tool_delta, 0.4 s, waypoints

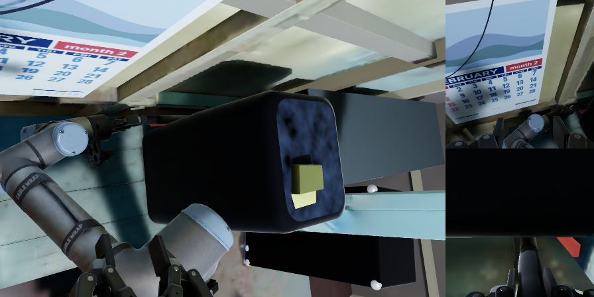R 471 955 255, 94 6 32, -4 100 -7, 32. L 161 336 -40, 6 67 74, 100 1 -8, 54. Camera 1044, 63 76 16, 77 -64 0

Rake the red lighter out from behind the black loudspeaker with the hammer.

R499499492500500500468 L500500500500500500499
